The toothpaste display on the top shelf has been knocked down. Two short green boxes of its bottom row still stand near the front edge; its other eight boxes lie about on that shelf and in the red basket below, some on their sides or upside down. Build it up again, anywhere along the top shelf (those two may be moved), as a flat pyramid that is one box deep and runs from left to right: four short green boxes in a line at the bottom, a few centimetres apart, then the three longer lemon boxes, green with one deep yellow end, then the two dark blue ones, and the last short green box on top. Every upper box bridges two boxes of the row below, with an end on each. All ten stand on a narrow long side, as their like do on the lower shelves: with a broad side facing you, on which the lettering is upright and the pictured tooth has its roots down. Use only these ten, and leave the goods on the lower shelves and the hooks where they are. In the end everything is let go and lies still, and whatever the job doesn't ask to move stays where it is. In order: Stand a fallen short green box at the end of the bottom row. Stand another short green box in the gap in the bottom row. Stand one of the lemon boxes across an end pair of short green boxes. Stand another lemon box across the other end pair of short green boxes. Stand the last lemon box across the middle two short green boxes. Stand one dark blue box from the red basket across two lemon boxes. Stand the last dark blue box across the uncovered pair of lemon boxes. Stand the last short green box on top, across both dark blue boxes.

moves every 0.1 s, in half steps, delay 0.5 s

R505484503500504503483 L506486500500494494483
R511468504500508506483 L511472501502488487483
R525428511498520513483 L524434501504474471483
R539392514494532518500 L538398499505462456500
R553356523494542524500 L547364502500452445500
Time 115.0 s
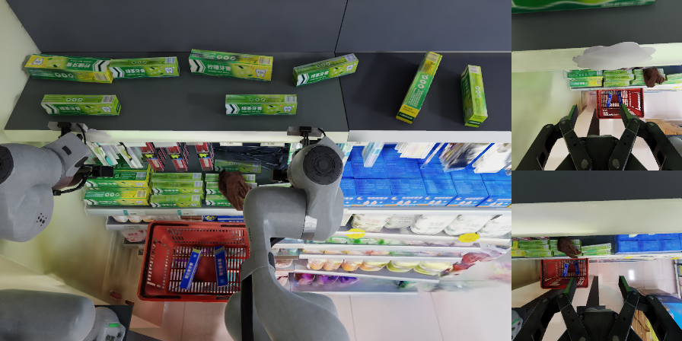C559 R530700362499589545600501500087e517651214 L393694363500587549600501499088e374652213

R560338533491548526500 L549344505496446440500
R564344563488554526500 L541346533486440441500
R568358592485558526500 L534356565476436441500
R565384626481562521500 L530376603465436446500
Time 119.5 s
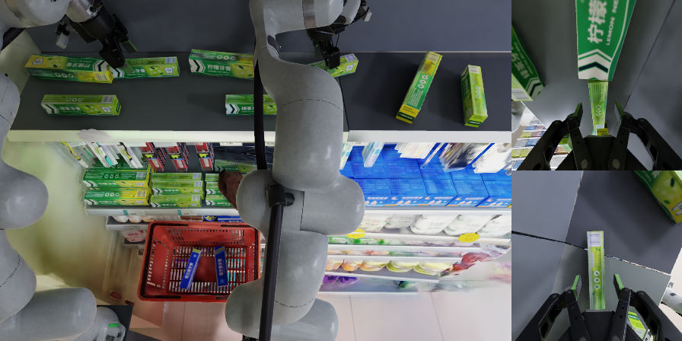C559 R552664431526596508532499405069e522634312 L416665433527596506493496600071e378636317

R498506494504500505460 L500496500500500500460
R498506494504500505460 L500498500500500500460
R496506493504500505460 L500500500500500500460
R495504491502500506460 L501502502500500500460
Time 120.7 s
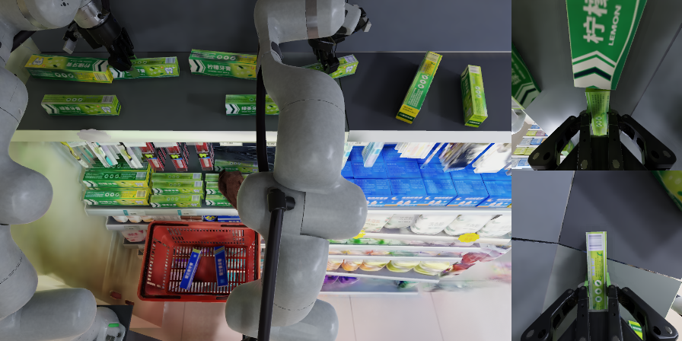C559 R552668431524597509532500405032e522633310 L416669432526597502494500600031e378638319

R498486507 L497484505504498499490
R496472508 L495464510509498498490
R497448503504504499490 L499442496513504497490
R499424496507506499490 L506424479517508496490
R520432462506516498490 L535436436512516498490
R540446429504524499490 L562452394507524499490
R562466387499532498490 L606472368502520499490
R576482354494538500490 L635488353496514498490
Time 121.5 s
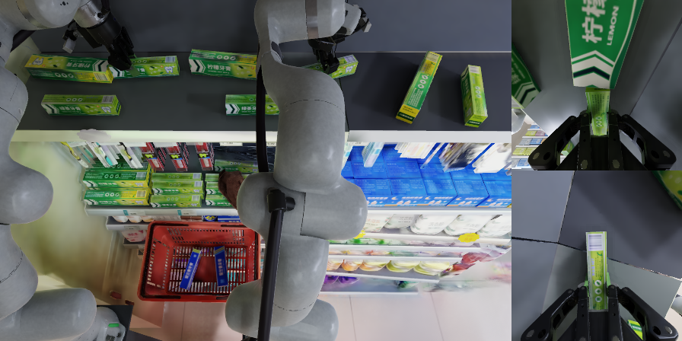C559 R552667431524597509531501405032e522632310 L416667433526596503494498600031e378638319

R565492345493536501490 L615498345493504498490
R548496346494532502490 L583504345492494496490
R527498380496524501490 L540506371493490498490
R512498409497518500490 L510506397496490498490
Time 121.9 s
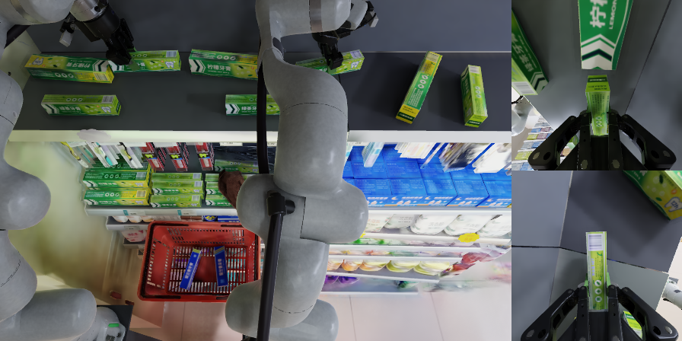C559 R555661427525596510524504403032e522631307 L421660428526596506499494600030e380635315

R503498445500510500490 L497506434499492496490
R499496472 L498504460499494493490
R501494486 L497504479501494492490
R503492495 L497502487502494490490
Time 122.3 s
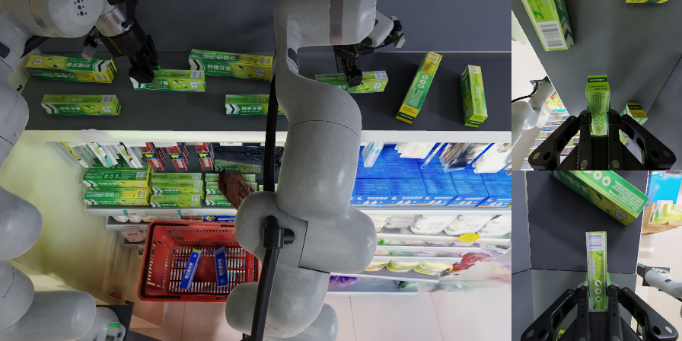C559 R565660407526597502506501400032e521627295 L439659409525597500504499600030e383630303

R503490497 L498498488502494490490
R504488499 L498496486502496490490
R504486499 L497496484502496493490
R503488497 L496500483
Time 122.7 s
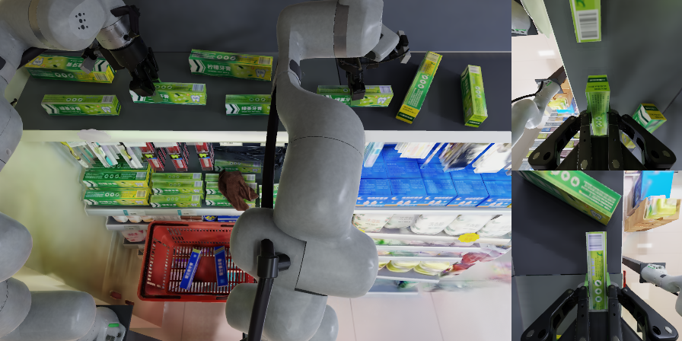C559 R566661399525597500501499400032e520625288 L440659400522598499502501600030e384627294

R502492499 L497504487
R501496502 L499506493
L503506500
L502504506
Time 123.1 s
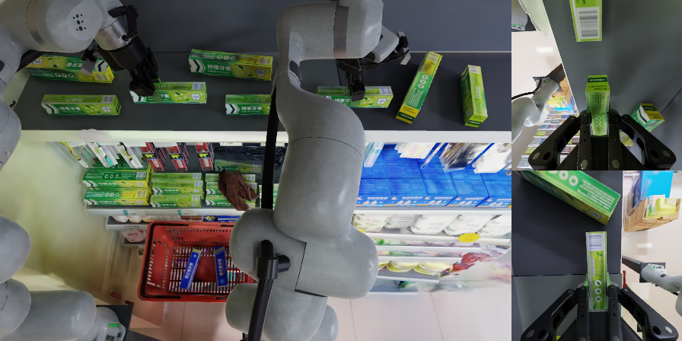C559 R566661398525597500500500400032e520625287 L440659400525597500500500600030e383627293

L502502506
L502500506
L502498506
L502498506
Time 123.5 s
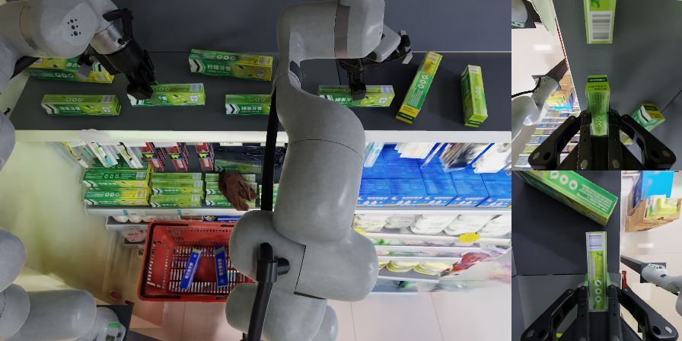C559 R566659398526597501500501400032e519625286 L439659397526597501498500600030e383626289

L502498506
L502498506
L502498506
L502498506
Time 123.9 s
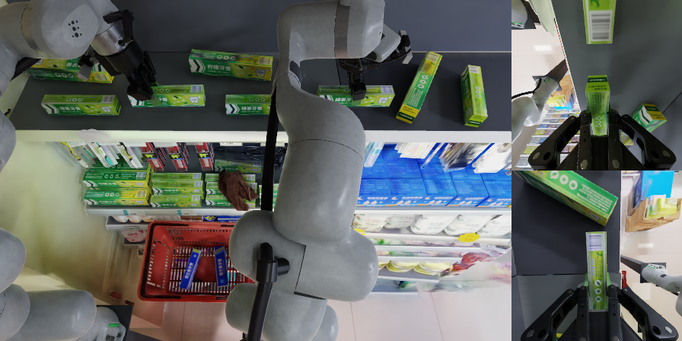C559 R566659398526597501500501400032e519625286 L439660397526597501499499600030e383626288

L502496506
L503496503
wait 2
R501496502 L502500496
R500496500 L500502494
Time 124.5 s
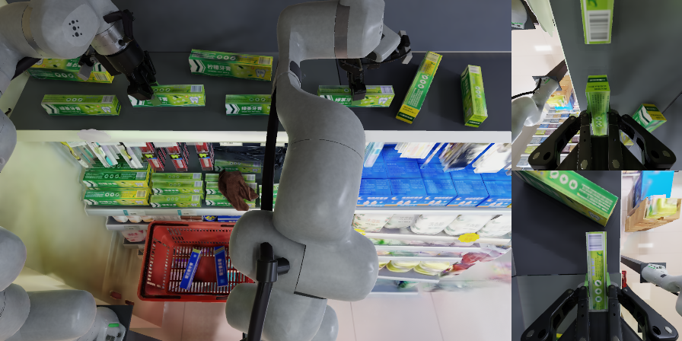C559 R566660398526597501500501400032e520625287 L439660398526597501499500600030e383626289

R500496500 L500502494
L500502494
L500502494
L502502496
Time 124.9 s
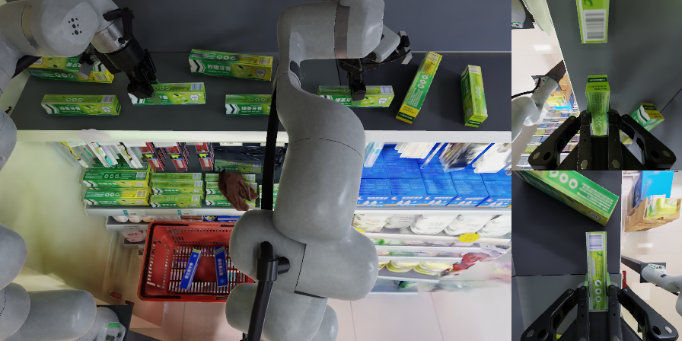C559 R566660398526597501500501400032e520625287 L439659399527596501499499600030e383626290

hold
hold
hold
hold
hold
